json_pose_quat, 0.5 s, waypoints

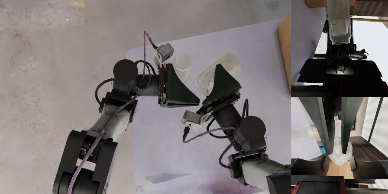R 406 -189 978, 93 35 -4, 7 -7 100, 62. L 348 -122 984, -17 -99 -1, 2 -1 100, 12. Camera 129 36 1821, 28 -4 -96, -15 -99 0
{"right": {"position": [0.406, -0.189, 0.978], "rotation": [0.368, 0.436, 0.574, 0.588], "gripper": 0.062}, "left": {"position": [0.348, -0.122, 0.984], "rotation": [0.700, 0.709, -0.052, -0.065], "gripper": 0.012}}

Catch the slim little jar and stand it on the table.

{"right": {"position": [0.405, -0.189, 0.987], "rotation": [0.418, 0.387, 0.600, 0.561], "gripper": 0.042}, "left": {"position": [0.346, -0.124, 0.984]}}
